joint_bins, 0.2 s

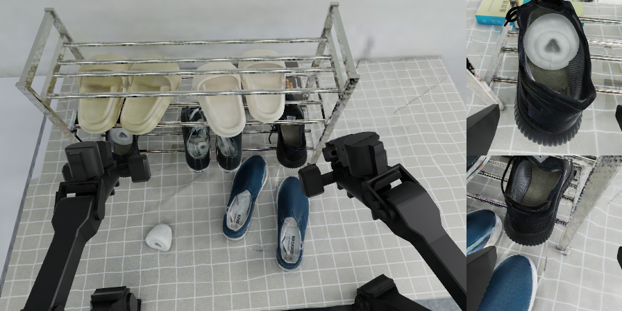R joints 24 63 63 -45 10 3, 296 -195 222, 70 13 -70, 27 -96 8, 86. L joints 3 65 44 -19 -2 -2, 342 319 170, 76 7 -65, 9 -100 0, 85. Camera -20 37 864, 47 -2 -88, -4 -100 0

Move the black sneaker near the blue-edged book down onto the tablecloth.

128 128 128 128 128 128 255 133 156 126 158 135 135 255
